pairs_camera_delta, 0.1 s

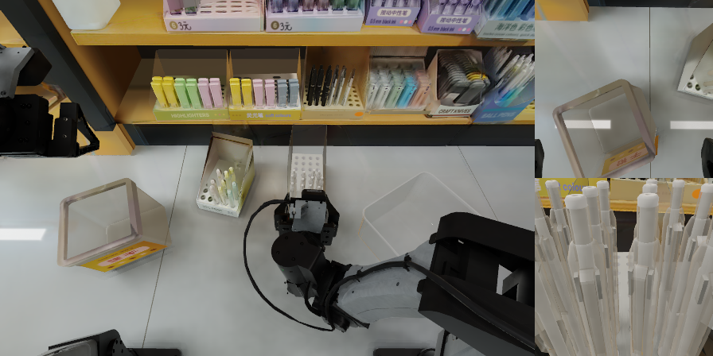R 83 46 561, 12 -73 68, 99 4 -13, 76. L -300 -50 372, 0 11 99, 100 -2 0, 98. Camera 581, 0 -56 -83

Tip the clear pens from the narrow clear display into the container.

R: position x=+5 y=-26 z=-25 rotation rx=-3.6 ry=+11.4 rz=-5.8 grip=-41
